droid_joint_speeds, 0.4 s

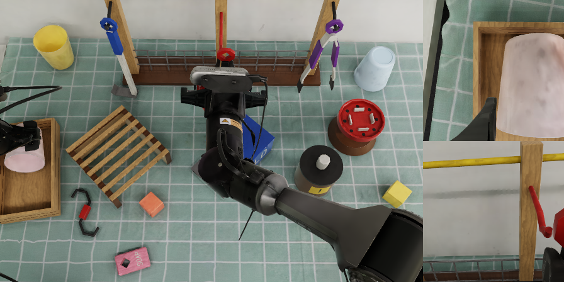R joints 53 110 -77 81 -52 -60, 433 -5 217, 98 0 -21, -1 -100 -5, 13. L joints 19 90 -60 -5 45 10, 339 399 99, 34 5 -94, 17 -99 1, 78. Camera -4 -1 862, 41 2 -91, 2 -100 -2

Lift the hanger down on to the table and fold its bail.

[0.18, -0.87, 0.88, -0.42, 0.49, 0.20, 1.00, 0.00, 0.00, 0.00, 0.00, 0.00, 0.00, 0.21]
